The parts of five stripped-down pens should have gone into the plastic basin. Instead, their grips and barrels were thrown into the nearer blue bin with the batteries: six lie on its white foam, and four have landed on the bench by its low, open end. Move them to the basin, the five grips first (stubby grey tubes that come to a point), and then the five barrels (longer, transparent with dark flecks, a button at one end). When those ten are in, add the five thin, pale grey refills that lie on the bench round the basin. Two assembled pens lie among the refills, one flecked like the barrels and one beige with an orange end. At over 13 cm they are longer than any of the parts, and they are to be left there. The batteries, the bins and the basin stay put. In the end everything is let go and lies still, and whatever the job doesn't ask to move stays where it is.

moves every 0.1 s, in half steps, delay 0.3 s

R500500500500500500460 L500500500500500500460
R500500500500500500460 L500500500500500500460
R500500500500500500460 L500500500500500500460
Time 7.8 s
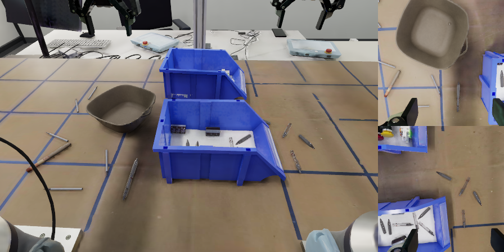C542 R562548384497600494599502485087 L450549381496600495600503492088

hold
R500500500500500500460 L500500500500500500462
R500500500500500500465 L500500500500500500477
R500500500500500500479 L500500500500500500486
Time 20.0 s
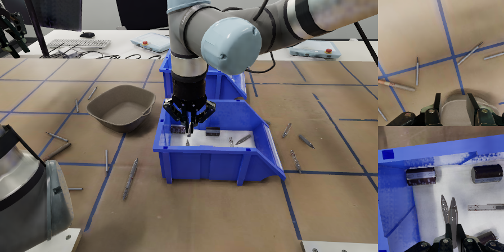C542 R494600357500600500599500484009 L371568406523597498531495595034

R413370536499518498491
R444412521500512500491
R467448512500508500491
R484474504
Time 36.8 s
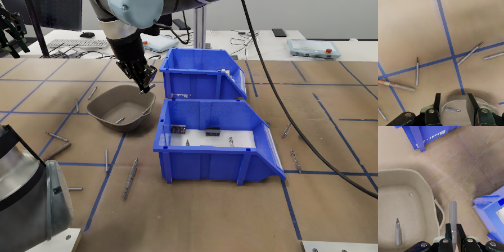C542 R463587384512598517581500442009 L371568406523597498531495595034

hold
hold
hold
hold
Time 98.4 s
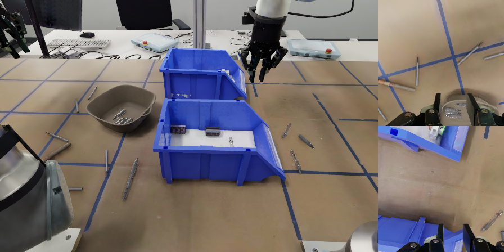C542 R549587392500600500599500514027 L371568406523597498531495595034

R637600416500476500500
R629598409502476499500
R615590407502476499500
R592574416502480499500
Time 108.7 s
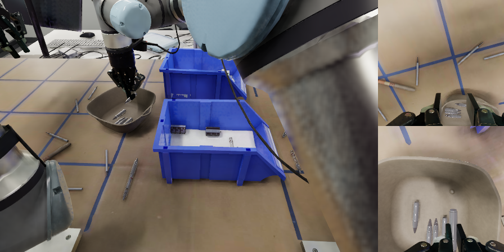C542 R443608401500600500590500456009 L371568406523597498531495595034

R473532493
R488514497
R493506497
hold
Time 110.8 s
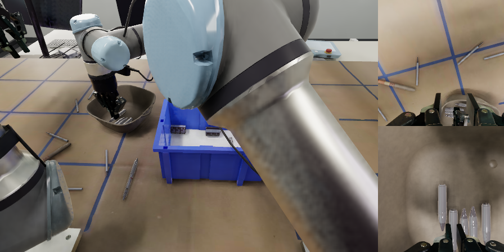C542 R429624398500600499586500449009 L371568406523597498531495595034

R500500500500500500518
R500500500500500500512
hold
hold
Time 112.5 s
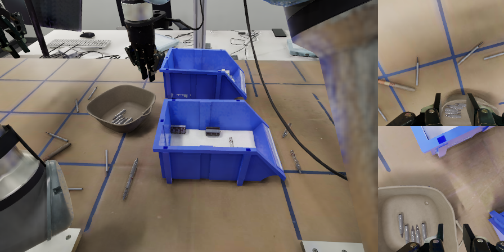C542 R466586402500600500585500447027 L371568406523597498531495595034

R671382429500504500500
R639408437
R595440454
R555466470
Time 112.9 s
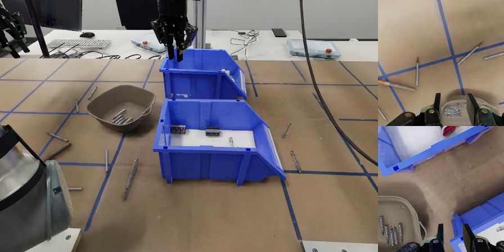C542 R489568397500600500584500446027 L371568406523597498531495595034

R530484483
R514492492
R505498496
hold
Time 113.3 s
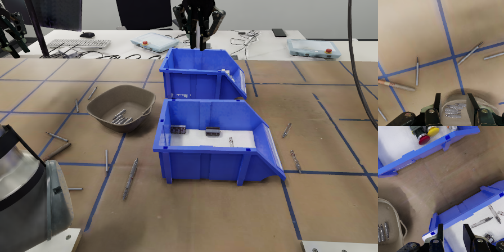C542 R502559391500600500584500445027 L371568406523597498531495595034

R496502501
R494504502
R495502504
R495502504
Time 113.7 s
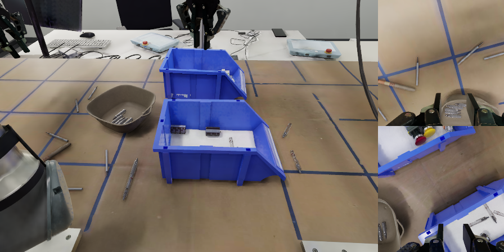C542 R504558390500600500584500445027 L371568406523597498531495595034

R495502504
R497502502
hold
hold
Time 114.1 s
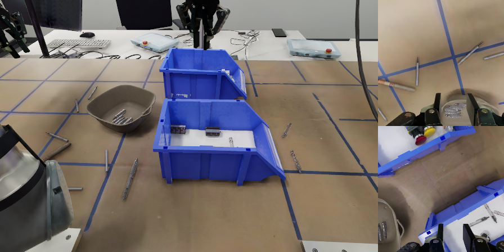C542 R504558390500600500584500445027 L371568406523597498531495595034

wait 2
R514510505
R547538518
R598580533
R660626545500502500500
R718668542
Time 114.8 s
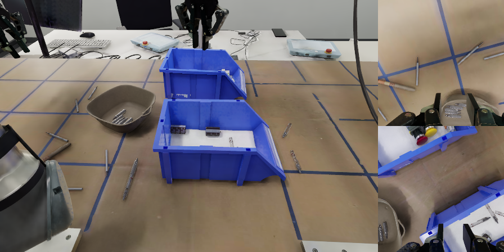C542 R504559390500600500584500445027 L371568406523597498531495595034

R685642531
R717662514500504500500
R737676487
R692640482
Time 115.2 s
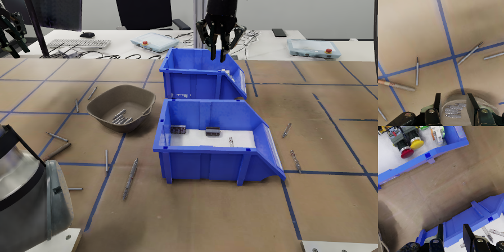C542 R520572395500600500584500445027 L371568406523597498531495595034

R709652458500504500500
R707652435
R660618441
R655616428
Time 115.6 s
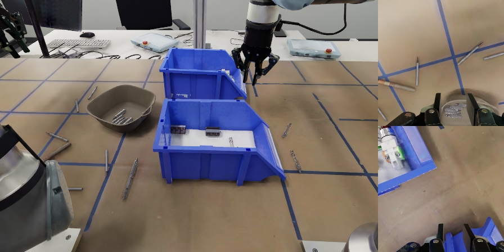C542 R545592396500600500583500444027 L371568406523597498531495595034

R633600424501504502500
R607580433
R575556451
R545532467
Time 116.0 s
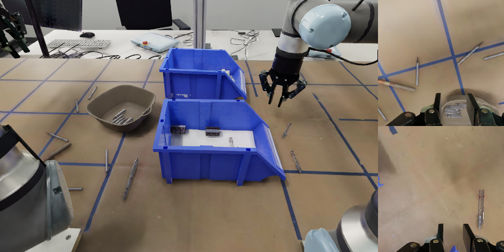C542 R567608389500600500582500443027 L371568406523597498531495595034

R524516482
R513508491
R506502495
R503500498
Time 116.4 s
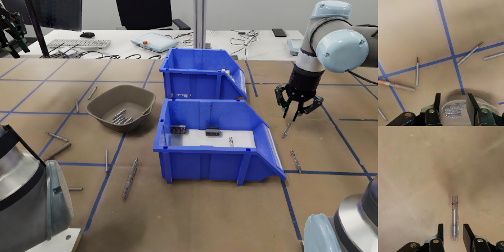C542 R577615383500600500581500442027 L371568406523597498531495595034

hold
hold
hold
hold
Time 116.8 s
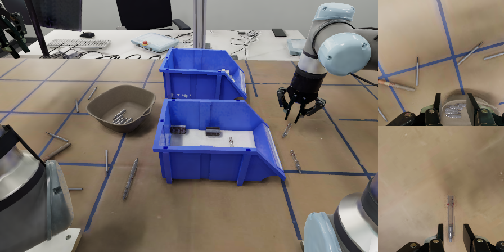C542 R578616382500600500581500442027 L371568406523597498531495595034

hold
R499512498499498498500
R498524497499496498500
R496534495
R496544495
R496548495500496500500
R498548497
R498550497
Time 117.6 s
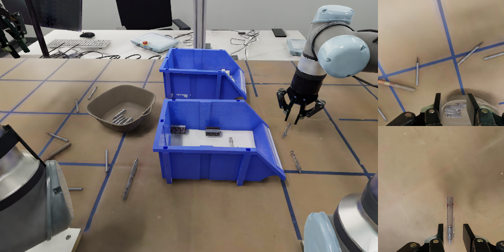C542 R578618381500600500582500442027 L371568406523597498531495595034

R496550498
R497538500
R497528500
R499516498
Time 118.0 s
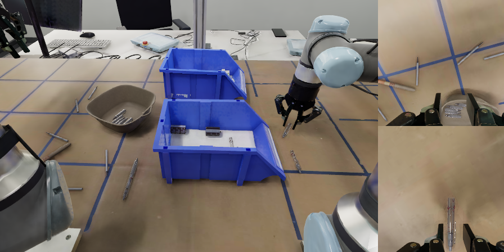C542 R578623381500600500583500443027 L371568406523597498531495595034

R499510498
R499506498500500500473
R499504498500500500473
R499504498500500500473
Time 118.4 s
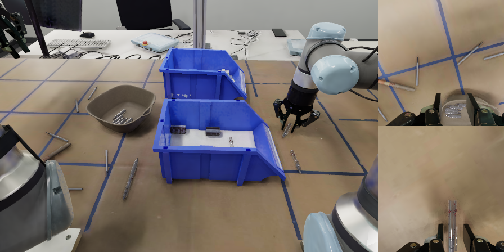C542 R578627381500600500583500444027 L371568406523597498531495595034

hold
R498502501500500500484
R498500501500500500492
R500500500498500501492
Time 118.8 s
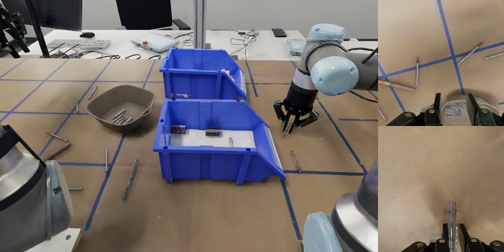C542 R578627381500600500583500444012 L371568406523597498531495595034

R499500498498500501492
hold
hold
hold
hold
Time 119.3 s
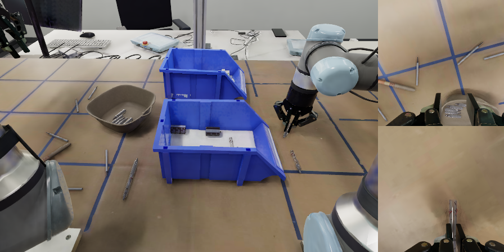C542 R578627381500600500583500444008 L371568406523597498531495595034

R500488500
R500476500
R500464500
R501454502
R502448503
R501448502
R501446502
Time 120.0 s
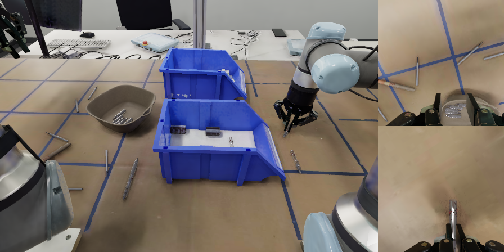C542 R577626381499600500583500444008 L371568406523597498531495595034

R501446502
R501444502
R502444503
R502444503
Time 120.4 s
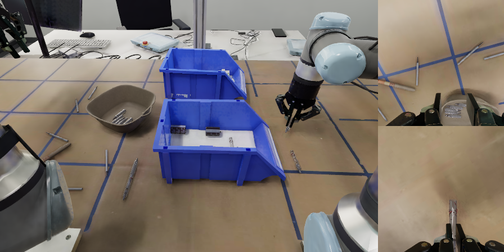C542 R577620381499600500583500444008 L371568406523597498531495595034

R502444503
R501446502
R501446502
R501446502
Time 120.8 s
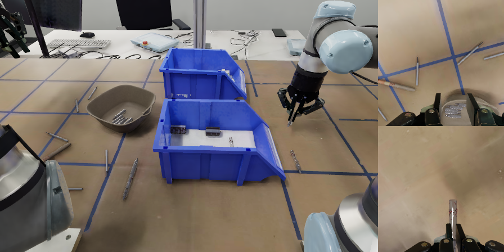C542 R577614381499600500583500444008 L371568406523597498531495595034

R501444502
R501448502
R501460502
R501472502
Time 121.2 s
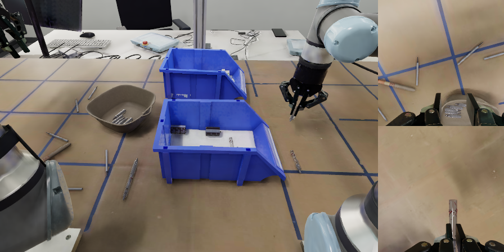C542 R577608381499600500583500444008 L371568406523597498531495595034

R501482502
R501488502
R501492502
R501496502
